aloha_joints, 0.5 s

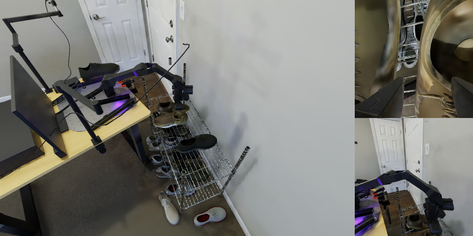R joints -40 161 124 -56 -4 -8, 384 -303 -125, 1 9 -100, -53 -85 -8, 34. Camera -214 -1031 818, 42 50 -76, 77 -64 0
[-0.694, 2.811, 2.164, -0.974, -0.071, -0.139, 0.40]

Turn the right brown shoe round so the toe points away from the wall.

[-0.529, 2.580, 1.678, -0.715, 0.049, 0.060, 0.40]
